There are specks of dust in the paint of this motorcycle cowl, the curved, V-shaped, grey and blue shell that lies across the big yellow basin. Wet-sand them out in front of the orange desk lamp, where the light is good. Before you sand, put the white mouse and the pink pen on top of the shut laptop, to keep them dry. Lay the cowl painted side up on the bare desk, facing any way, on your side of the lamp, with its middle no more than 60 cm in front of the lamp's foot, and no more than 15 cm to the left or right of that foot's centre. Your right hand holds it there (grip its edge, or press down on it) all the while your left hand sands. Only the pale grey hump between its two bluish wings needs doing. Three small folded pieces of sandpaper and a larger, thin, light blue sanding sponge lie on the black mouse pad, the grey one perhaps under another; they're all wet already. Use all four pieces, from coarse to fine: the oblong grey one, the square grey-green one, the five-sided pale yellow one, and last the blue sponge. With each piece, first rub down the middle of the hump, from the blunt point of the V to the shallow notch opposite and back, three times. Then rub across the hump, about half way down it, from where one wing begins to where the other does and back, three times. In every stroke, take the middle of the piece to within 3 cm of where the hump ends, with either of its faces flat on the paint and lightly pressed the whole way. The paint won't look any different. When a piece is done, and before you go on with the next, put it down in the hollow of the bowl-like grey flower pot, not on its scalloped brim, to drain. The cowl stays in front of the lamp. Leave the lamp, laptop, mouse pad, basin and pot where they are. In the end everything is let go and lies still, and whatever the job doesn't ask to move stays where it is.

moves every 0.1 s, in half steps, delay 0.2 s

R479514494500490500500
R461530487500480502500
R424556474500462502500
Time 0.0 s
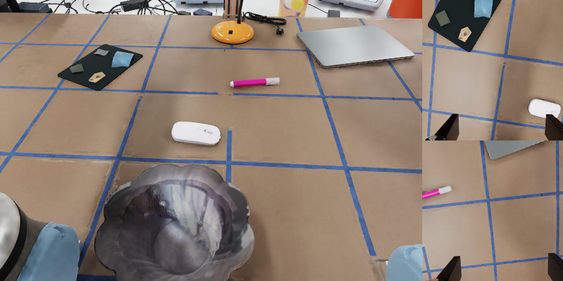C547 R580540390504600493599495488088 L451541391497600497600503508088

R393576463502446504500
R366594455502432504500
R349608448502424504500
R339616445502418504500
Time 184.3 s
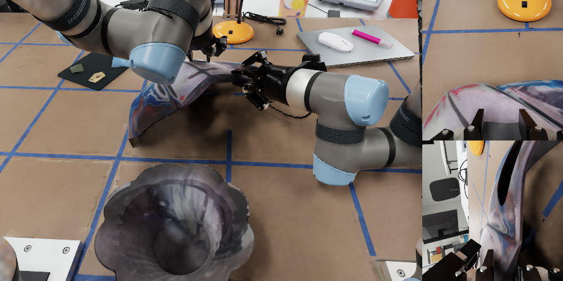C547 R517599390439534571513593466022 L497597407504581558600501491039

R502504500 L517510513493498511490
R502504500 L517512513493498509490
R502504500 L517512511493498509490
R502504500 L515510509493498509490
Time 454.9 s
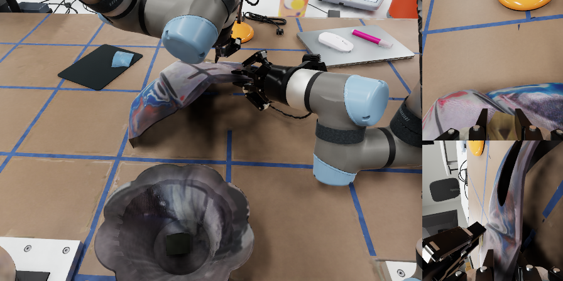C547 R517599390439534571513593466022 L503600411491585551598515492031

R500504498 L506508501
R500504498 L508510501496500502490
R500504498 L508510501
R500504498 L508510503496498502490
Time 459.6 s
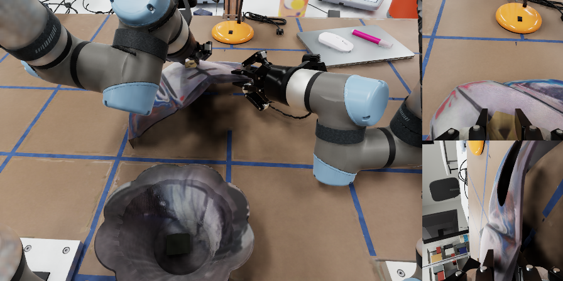C547 R517599390439534571513593466022 L491595402517571569599489487031

R502504500 L483508485509502487490
R502504500 L481508486507502487490
R502504500 L479510484507502487490
R502504500 L477510484507502487490
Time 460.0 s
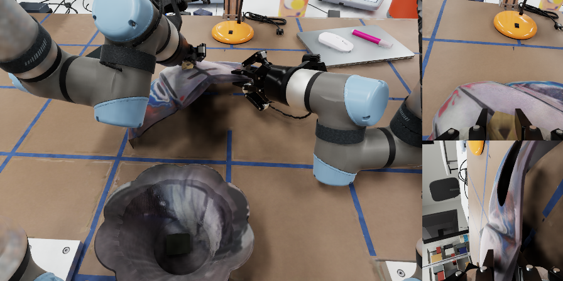C547 R517599390439534571513593466022 L490595400522566572598484485031

R502504500 L476512482507502489490
R502504500 L476512482505502490490
R502504500 L474512482505502492490
R502504500 L479510484503502494490
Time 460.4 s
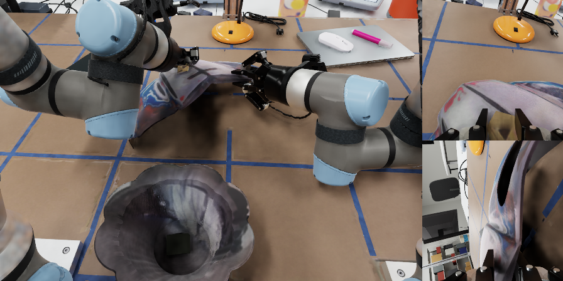C547 R517599390439534571513593466022 L487595399526562574596479483031

R502504500 L479510484501502494490
R502504500 L479510486
R502504500 L481512486502502496490
R502504500 L481512486
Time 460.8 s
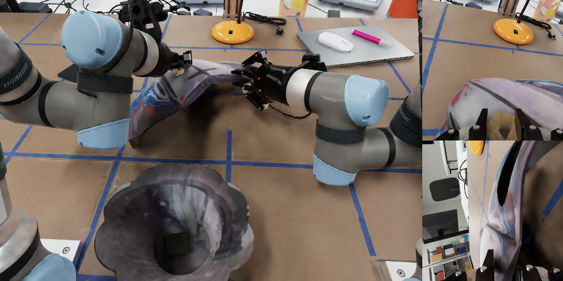C547 R517599390439534571513593466022 L484596397529559575596476482031

R502504500 L481512486502500496490
R502504500 L483512485
R502504500 L483512487
R502504500 L485510489498500496490
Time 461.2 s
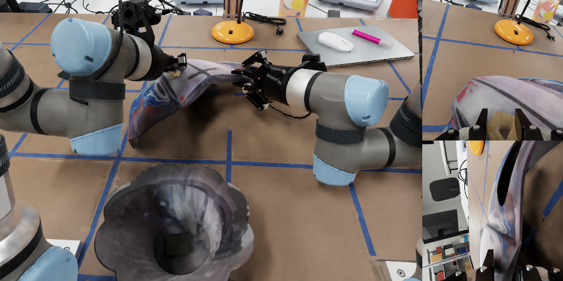C547 R517599390439534571513593466022 L482596395530558576595475481031

R502504500 L487510489
R502504500 L487510491
R502504500 L489510491
R502504500 L489510493
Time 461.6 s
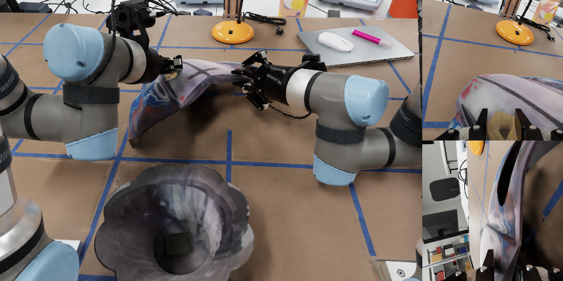C547 R517599390439534571513593466022 L480596394531557576595473481031

R502504500 L491510493
R502504500 L491508493
R502504500 L494508495
R502504500 L494508495
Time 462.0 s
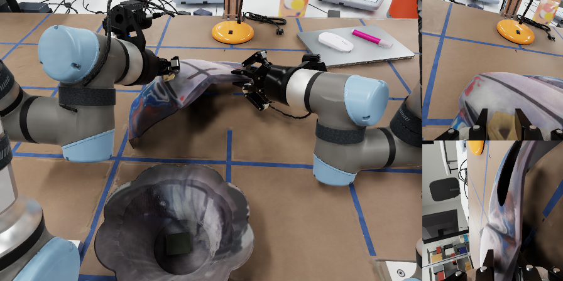C547 R517599390439534571513593466022 L479597394531557576594473481031

R502504500 L494508495
R502504500 L494508495
R502504500 L494508495498502498490
R502504500 L494508495
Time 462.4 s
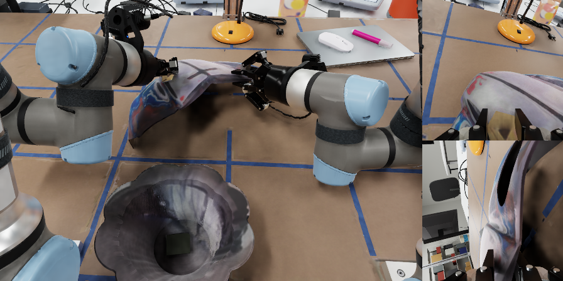C547 R517599390439534571513593466022 L478597393531557576594473481031

R502504500 L494508495
R502504500 L494508495
R502504500 L494508495
R502504500 L494508495
